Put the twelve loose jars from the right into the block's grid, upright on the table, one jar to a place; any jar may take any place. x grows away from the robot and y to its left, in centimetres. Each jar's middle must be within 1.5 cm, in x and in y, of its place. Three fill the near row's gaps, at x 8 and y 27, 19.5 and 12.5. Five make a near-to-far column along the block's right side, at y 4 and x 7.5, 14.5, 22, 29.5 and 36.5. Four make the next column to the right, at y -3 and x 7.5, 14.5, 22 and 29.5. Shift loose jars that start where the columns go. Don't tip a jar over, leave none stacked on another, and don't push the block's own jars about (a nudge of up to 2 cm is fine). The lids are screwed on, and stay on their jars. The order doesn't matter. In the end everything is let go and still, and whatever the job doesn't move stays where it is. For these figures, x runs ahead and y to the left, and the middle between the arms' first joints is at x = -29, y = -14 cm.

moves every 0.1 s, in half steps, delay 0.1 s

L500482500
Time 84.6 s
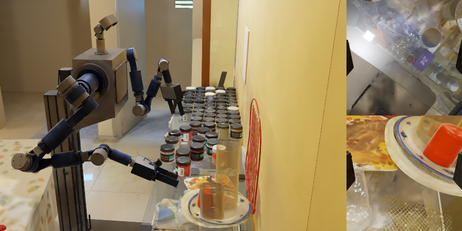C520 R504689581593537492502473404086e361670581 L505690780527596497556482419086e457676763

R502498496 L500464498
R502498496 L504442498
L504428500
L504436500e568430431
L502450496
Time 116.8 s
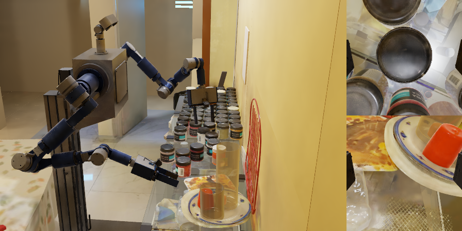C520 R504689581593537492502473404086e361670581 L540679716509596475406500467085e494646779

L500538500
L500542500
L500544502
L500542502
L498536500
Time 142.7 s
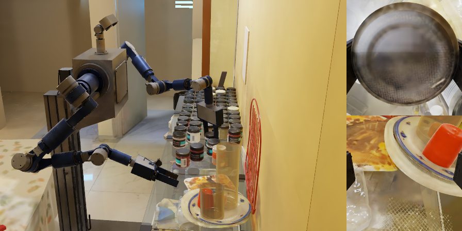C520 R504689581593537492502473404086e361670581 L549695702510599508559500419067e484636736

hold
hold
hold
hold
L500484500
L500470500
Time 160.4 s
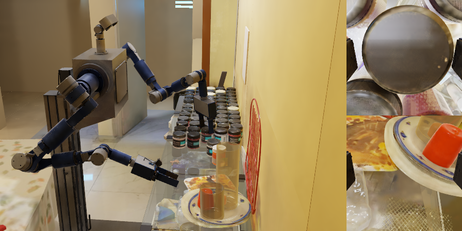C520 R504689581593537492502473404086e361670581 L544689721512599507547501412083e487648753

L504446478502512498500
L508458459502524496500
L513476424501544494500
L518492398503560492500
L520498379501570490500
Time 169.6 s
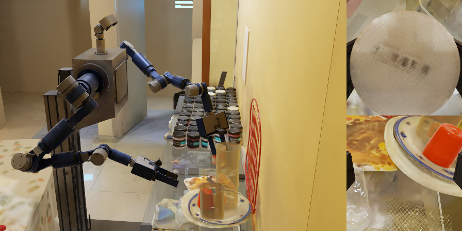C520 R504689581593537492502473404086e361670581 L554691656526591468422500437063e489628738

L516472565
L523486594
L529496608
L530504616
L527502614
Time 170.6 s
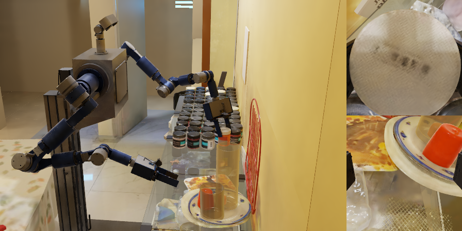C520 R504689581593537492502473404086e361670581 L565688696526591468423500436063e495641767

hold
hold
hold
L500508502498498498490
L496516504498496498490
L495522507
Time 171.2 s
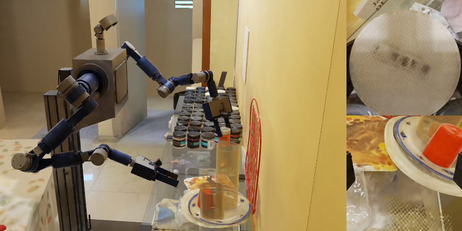C520 R504689581593537492502473404086e361670581 L565689697527590467423500436063e495642769

L495524507500496500490
L496518502
L498512500
L500504500500500500514
L500502500500500502512
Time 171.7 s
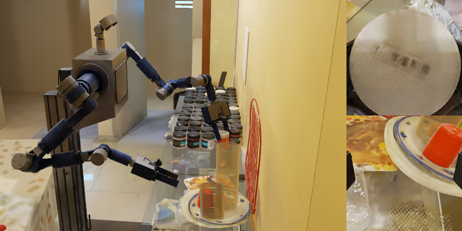C520 R504689581593537492502473404086e361670581 L564693697528590468425500434066e494645770

hold
hold
hold
hold
L500486500
L500470500
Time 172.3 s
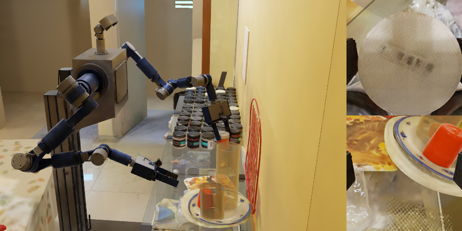C520 R504689581593537492502473404086e361670581 L564692698528591468425500434075e494644770

L500444502500500498511
L500426504500500498511
L494418525
L489418549
L483440588
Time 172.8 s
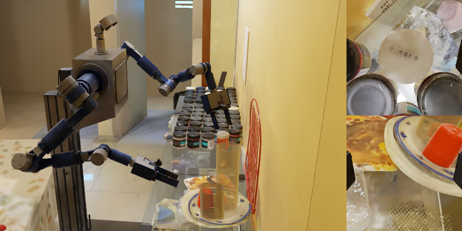C520 R504689581593537492502473404086e361670581 L563676701528590467424500435086e497640773

L475460617
L475484617
L478498603e486514586
L486504566e490506557
L493504535
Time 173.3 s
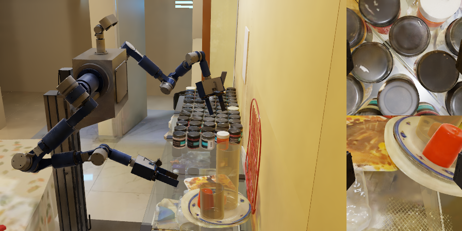C520 R504689581593537492502473404086e361670581 L558668727529590468425500434086e496641791

L497502512
hold
hold
hold
hold
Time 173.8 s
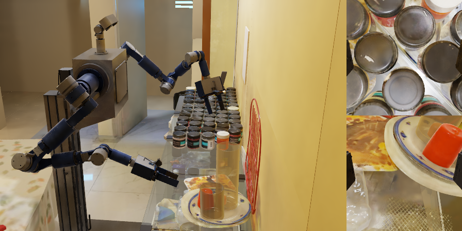C520 R504689581593537492502473404086e361670581 L557668729528590467425500434086e495642794

hold
hold
hold
hold
hold
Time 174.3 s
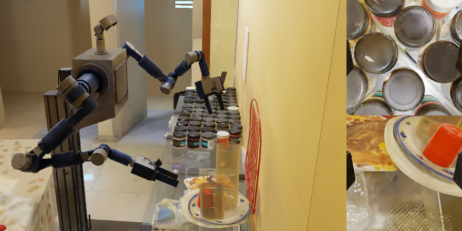C520 R504689581593537492502473404086e361670581 L557668729528590467425500434086e495642794

hold
hold
hold
hold
hold
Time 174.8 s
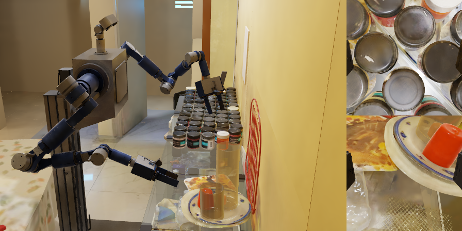C520 R504689581593537492502473404086e361670581 L557668729528590467425500434086e495642794

done
